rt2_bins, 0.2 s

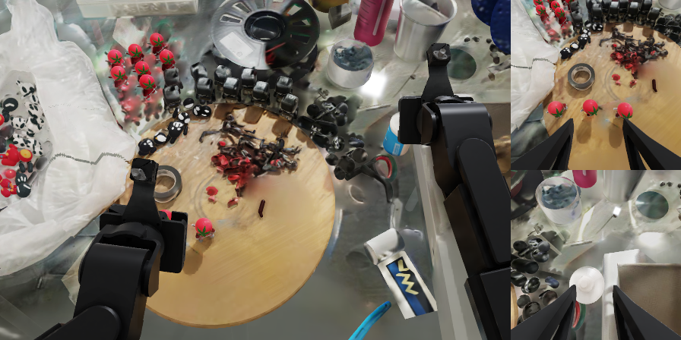R 625 -180 108, 64 4 -76, 7 -100 1, 37. L 415 192 139, 72 -5 -70, -8 -100 -1, 49. Camera 100 48 820, 50 3 -86, 5 -100 0

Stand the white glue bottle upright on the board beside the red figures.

0 132 129 123 128 129 128 164 122 142 132 128 129 128 128
